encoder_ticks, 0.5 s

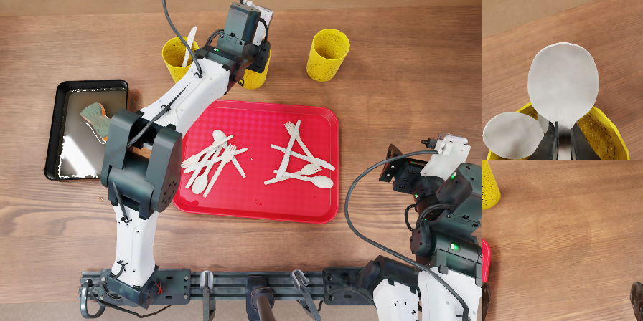R joints -20 38 24 -19 -6 -4, 251 -324 164, 82 -20 -54, -24 -97 0, 95. L joints -25 128 102 -16 -2 -1, 550 -9 120, 67 -30 -68, -40 -92 0, 10. Camera 55 30 790, 29 0 -96, -2 -100 -1
1820,2476,2316,1832,1978,2000,95,1758,3509,3209,1861,2028,2037,10

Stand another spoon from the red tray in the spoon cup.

1820,2476,2316,1832,1978,2000,95,1762,3497,3173,1899,2039,2048,0
